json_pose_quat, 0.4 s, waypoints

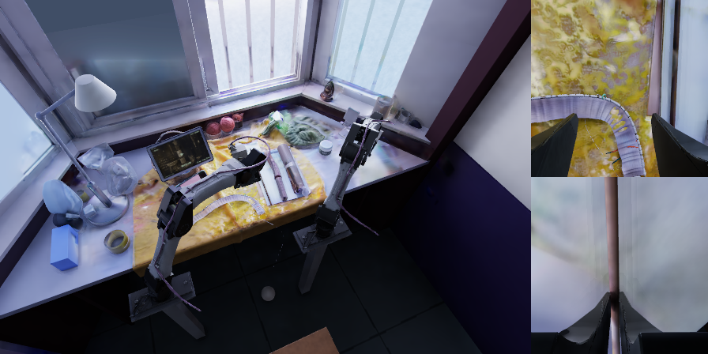R 258 -673 33, 14 -26 -95, -85 -52 2, 6. L 281 -97 131, 69 -12 -71, -7 -99 10, 60. Camera -423 92 1101, 56 -22 -80, -37 -93 0
{"right": {"position": [0.258, -0.673, 0.033], "rotation": [0.081, 0.862, -0.483, 0.126], "gripper": 0.006}, "left": {"position": [0.281, -0.097, 0.131], "rotation": [0.061, 0.926, -0.014, 0.373], "gripper": 0.060}}

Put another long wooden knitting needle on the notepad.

{"right": {"position": [0.257, -0.664, 0.057], "rotation": [0.086, 0.860, -0.480, 0.152], "gripper": 0.000}, "left": {"position": [0.280, -0.097, 0.128], "rotation": [0.057, 0.925, -0.021, 0.376]}}
